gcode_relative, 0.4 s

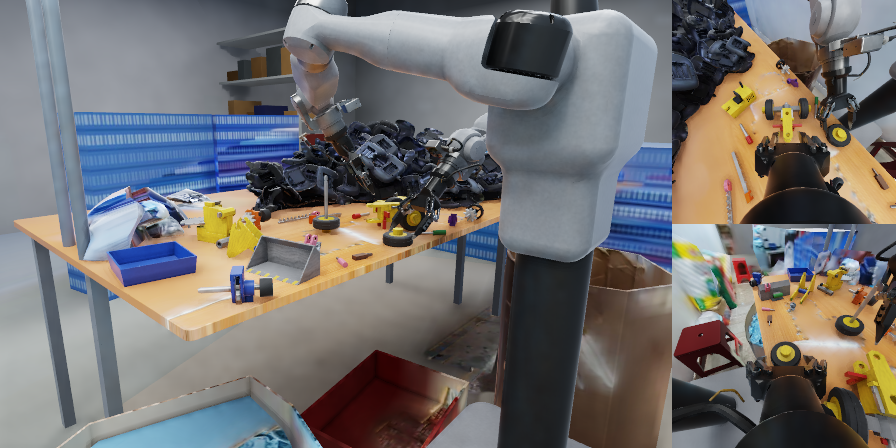R 348 -21 25, 18 69 -71, 97 -26 -1, 87. L 504 -84 112, -27 -45 -85, -85 53 0, 43. Camera -249 853 295, 67 -71 -23, -73 -68 0

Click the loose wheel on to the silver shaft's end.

T1 G91 G1 X2.0 Y7.2 Z-7.5 A0.0 B0.0 C0.0 S87.5
T2 G91 G1 X0.0 Y0.0 Z0.0 A0.0 B0.0 C0.0 S43.7
